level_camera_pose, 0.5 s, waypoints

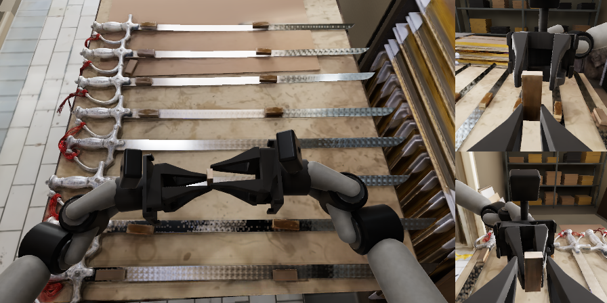R -13 407 163, -100 -4 -1, -1 0 100, 27. L -36 436 163, 99 -3 13, 13 -1 -99, 15. Camera 552, 0 89 45, 100 0 0
R497602291400496499499500600027 L491609291599497513513499401015

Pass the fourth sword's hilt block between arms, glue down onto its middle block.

R496603291400496500500500600012 L491609291599497513513499401009
